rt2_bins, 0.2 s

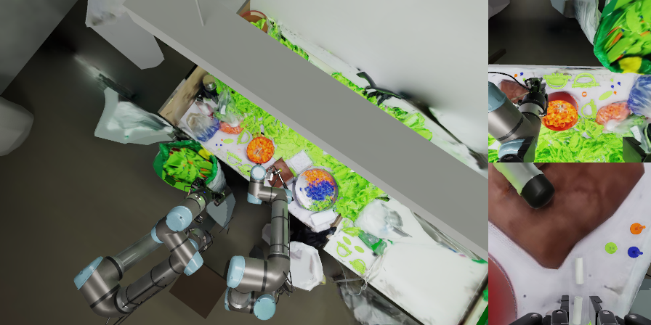R 540 170 18, -1 -1 -100, -93 -36 1, 24. L 376 302 433, 48 -2 -88, 2 100 -1, 88. Camera 454 199 1499, 7 5 -100, 57 -82 0

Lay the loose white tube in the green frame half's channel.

0 128 128 128 128 128 128 185 128 128 128 128 128 128 0
